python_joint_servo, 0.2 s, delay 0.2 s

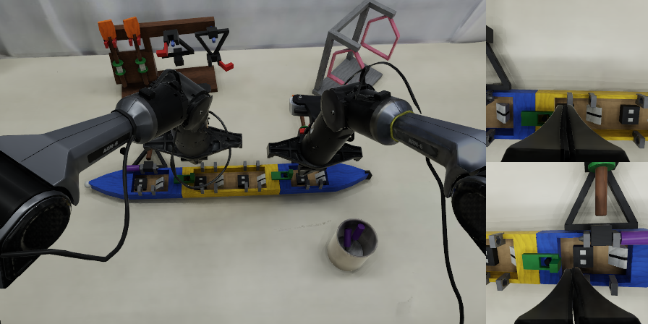R joints 25 113 -74 7 47 19, 363 -125 74, 12 13 -98, 2 -99 -13, 0. L joints -32 118 -86 7 52 -40, 381 73 89, 20 0 -98, 2 -100 1, 0. Camera -12 7 713, 52 -2 -85, -2 -100 2
right.servo_j([0.437, 1.963, -1.291, 0.116, 0.821, 0.332])
right.gripper.move(0.000)
left.servo_j([-0.553, 2.068, -1.505, 0.129, 0.911, -0.691])
left.gripper.move(0.000)

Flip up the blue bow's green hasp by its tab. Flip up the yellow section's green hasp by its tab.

right.servo_j([0.433, 1.959, -1.298, 0.122, 0.817, 0.326])
left.servo_j([-0.573, 2.074, -1.486, 0.095, 0.944, -0.691])
